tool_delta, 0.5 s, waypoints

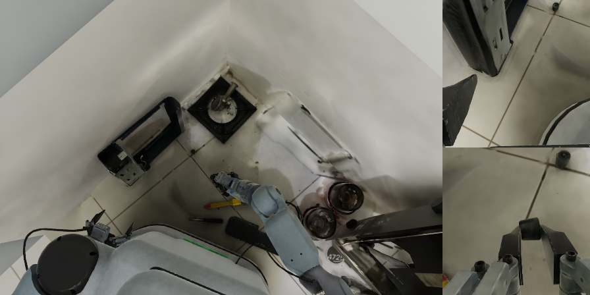R -29 1296 89, -60 74 30, 45 0 89, 18. L -329 1092 -49, 26 71 65, 93 0 -37, 101. Camera 1358, 0 99 16, 100 0 0

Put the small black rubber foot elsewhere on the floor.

R377547397477501526482 L500500500500500500500
